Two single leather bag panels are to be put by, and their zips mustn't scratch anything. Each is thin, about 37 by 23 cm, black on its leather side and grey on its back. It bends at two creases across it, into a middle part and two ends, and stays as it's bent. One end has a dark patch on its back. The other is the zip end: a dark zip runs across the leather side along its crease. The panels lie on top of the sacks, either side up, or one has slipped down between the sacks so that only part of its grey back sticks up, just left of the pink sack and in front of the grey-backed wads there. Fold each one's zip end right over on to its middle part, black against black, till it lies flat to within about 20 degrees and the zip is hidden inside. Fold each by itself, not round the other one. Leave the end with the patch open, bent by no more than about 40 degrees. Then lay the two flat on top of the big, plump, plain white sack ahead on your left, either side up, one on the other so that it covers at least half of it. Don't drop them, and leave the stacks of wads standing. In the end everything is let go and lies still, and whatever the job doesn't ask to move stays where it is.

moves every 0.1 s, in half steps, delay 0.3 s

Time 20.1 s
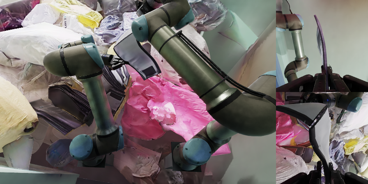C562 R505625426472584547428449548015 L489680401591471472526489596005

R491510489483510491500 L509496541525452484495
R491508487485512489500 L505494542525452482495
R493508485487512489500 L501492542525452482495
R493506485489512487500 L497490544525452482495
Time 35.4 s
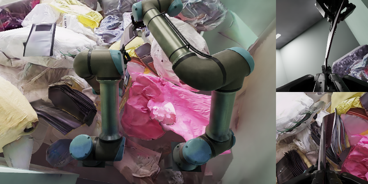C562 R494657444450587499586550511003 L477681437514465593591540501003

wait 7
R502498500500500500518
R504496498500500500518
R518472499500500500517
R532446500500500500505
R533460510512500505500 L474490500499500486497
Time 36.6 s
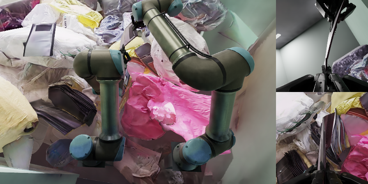C562 R494657444450587499586550511015 L477681437514465593591540501003

R527494518521498509500 L450480503498502474497
R506558528539494519480 L402464503495502452497
R494592534549492523480 L377458506492502439497
R478616533556492528481 L355460506491502427497
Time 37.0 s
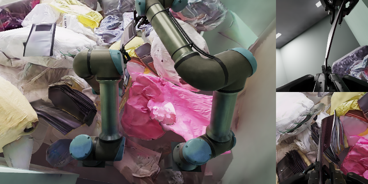C562 R499653445448585504585551514020 L474679437512464593594533501003

R474602530556494528500 L357466508493502427497
R464594526554494528500 L355478508493504427497
R458592523552494526500 L357484508493504429497
R449582517553492524500 L359496506491504429497
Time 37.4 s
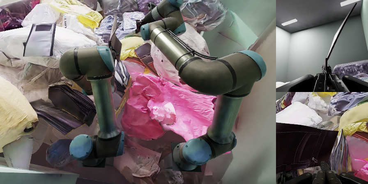C562 R496670452435570528575556536001 L450672438499467594600492499003

R445576514551492523500 L363502507493502429497
R437566508551492523500 L367512507493502429497
R431560505550494525500 L371518509493502429497
R424548497550494525500 L377526508491504429497
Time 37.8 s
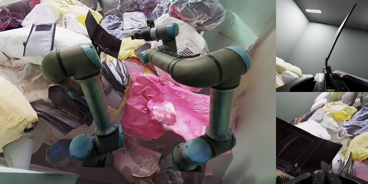C562 R487685456423546545564551558000 L424671439487475596586449498003

R420540497548494525500 L381530506491504427497
R410528490549492523500 L391536505493502427497
R407524488549494523500 L397540505493502427497
R397512481549494521500 L422534505494502441497
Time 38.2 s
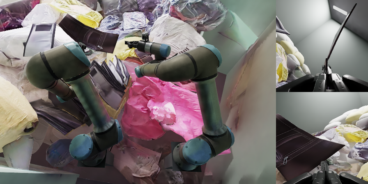C562 R474695456416517552554539575000 L402675441481487597554416500003

R393506479547494523500 L440526504495502456497
R407498480539494519500 L472512502497500478497
R427498483529496514500 L486506501499500492497
R463496489516498507500
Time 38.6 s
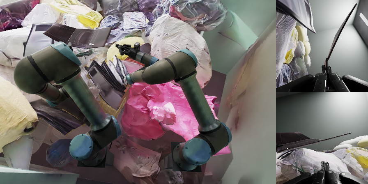C562 R455697453414489549546521586000 L387681442479499598518402503003

R484500495506500502500
hold
hold
hold
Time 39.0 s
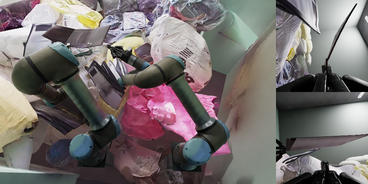C562 R446697451414477545543512589000 L385682442480501598515401504003

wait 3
R483486509
R465476518502500500500
R452466525504498500500
R452472525
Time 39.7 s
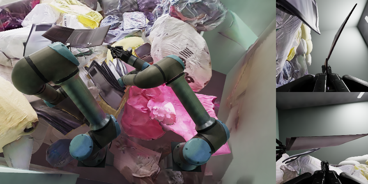C562 R446697451414478546544513589001 L385682442479501598515401504003

R452476525504498498500
R452476525
R469476516500500496500 L498498498
R486478505499500492500 L496498498500500502497
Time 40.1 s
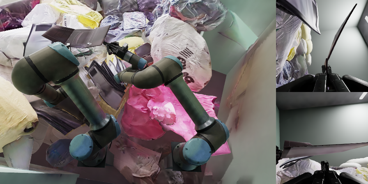C562 R437691456413477544543511590001 L385682442479501598515401504003

R494468498497500486500 L492496495500500506497
R488452497497498484500 L492494493501500508497
R480446499493498481500 L490492493501498510497
R472446500495498482500 L492492493501498510497
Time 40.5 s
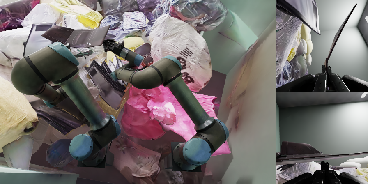C562 R432686457412481544543508590001 L384682441479501598516401504003

R462448501495498480500 L490494493499498510497
R454450503495498482500 L490494493499500508497
R444458504495498482500 L490494493499500508497
R437460508495498482500 L492494493499500508497
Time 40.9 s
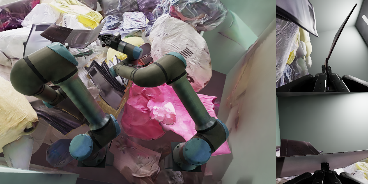C562 R428677458410493543543506590001 L382681440478499598522402504003

R431472509495498480500 L493492491501498510497
R427478509495498482500 L493492491501500510497
R425490507495498482500 L493492491501500510497
R427498507495498482500 L492496493499500508497
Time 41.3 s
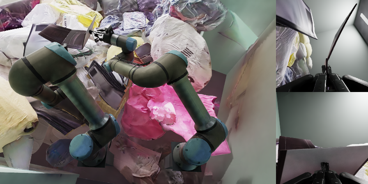C562 R417670459410506542542504590001 L380680439478498598527404504003

R429516505495498480500 L492496493499498508497
R429522505495498480500 L492496493499498508497
R432534503495498480500 L492494493499498510497
R434540504495498480500 L492494493499500510497
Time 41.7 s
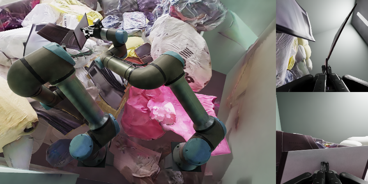C562 R403669460410518541542502591001 L379679438478497597532405504003

R446542502495498484500 L492494493499500508497
R456540501495498486500 L494494494502500506497
R472532500497498490500 L498494496
R480526501499498492500 L500496496500500504497
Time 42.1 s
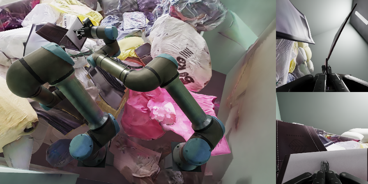C562 R391674460413530539540499591001 L377679437477496597538407505003

R492514501
R496510502
R500506500
R500506500
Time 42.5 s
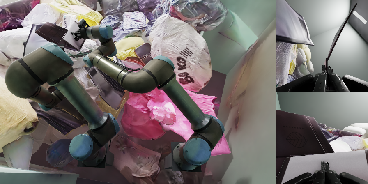C562 R387678460414535537539498592001 L377678437477496597540408505003

R500506500
hold
hold
hold
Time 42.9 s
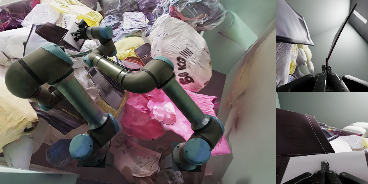C562 R387678460414535537539499592001 L377678436477495597540408505003

R510486495
R521470491
R548440479 L476496500502494494497
R564420474 L452494501503488488497
R587412464 L410488500506480476497
R595412460 L386486500506474470497
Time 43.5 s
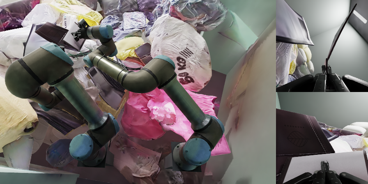C562 R390675459414536537539499592001 L376678436477495597539408505003

R587428464 L370480499506472466497
R566440470 L370480499506470466497
R533468486 L370484497506472466497
R515484493 L370490499506470466497
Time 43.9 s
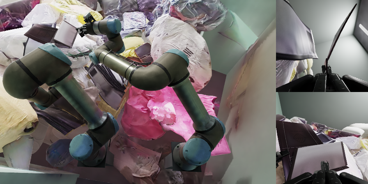C562 R407661452414536537539499592001 L358676436462497592522403506003

R502494500 L398518499504476474497
R502496500 L426544499503482482497
R502496500 L462564497503492490497
R502496500 L478560499502496494497
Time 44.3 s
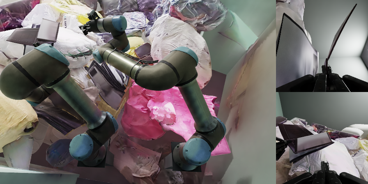C562 R410657450414535537539499592001 L335674436446504584501400505003

R502496500 L492544499
L496532502
L498516500
L498508500
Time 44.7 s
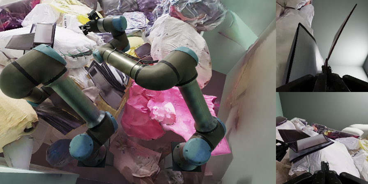C562 R411657450414535537539499592001 L330684436443505582496400503003

hold
hold
hold
hold
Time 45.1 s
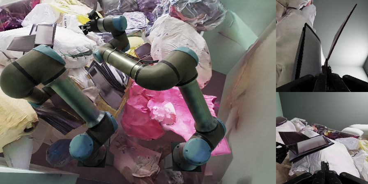C562 R411657450414535537539499592001 L330686436443505582496400503003

L498510502500500500525
L498518502500500500525
L500522500500500500525
L500522500500500500513
L500522500
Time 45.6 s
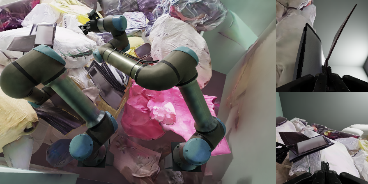C562 R411657450414535537539499592001 L330687436443505582496400503015

L500524500
L500514500
L500506500
hold
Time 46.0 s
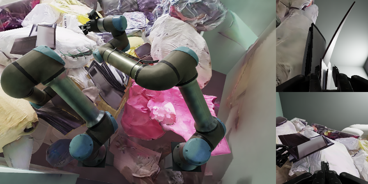C562 R411657450414535537539499592001 L330691436443505582496400503028

hold
L509502489
L518506475
L529506460
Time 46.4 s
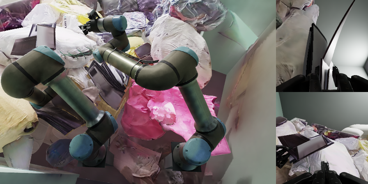C562 R411657450414535537539499592001 L330692436443505582496400503028

L531500456
L538484446
L542470439
L549440431
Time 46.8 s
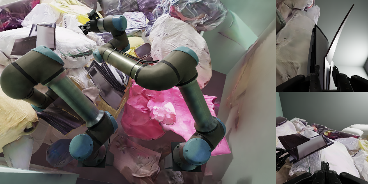C562 R411657450414535537539499592001 L334693430443505582496400503028

L551422429
L542424441
L533442454
L516470477
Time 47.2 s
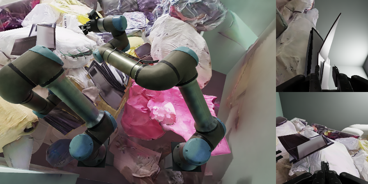C562 R411657450414535537539499592001 L342684418443505582496400503028

L509486489
hold
hold
hold
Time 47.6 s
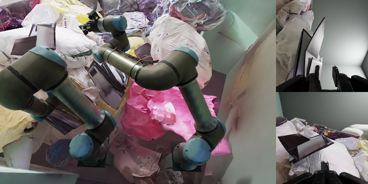C562 R411657450414535537539499592001 L346677412443505582496400503028

hold
R500500500500500500540
R500500500500500500540
R500500500500500500540
R500500500500500500532
R500500500500500500520
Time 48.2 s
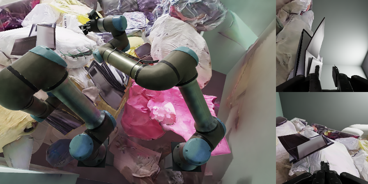C562 R411657450414535537539499592014 L346677412443505582496400503028

R500500500500500500508
hold
hold
hold
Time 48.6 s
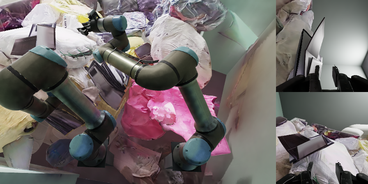C562 R411657450414535537539499592046 L346677412443505582496400503028

hold
hold
hold
hold
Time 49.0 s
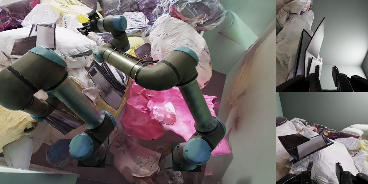C562 R411657450414535537539499592046 L346677412443505582496400503028

hold
hold
hold
hold
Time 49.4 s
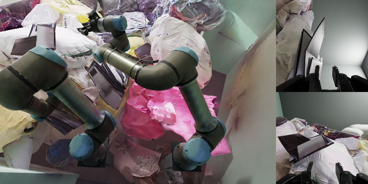C562 R411657450414535537539499592046 L346677412443505582496400503028

hold
hold
hold
hold
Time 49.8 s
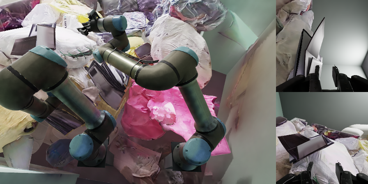C562 R411657450414535537539499592046 L346677412443505582496400503028

done
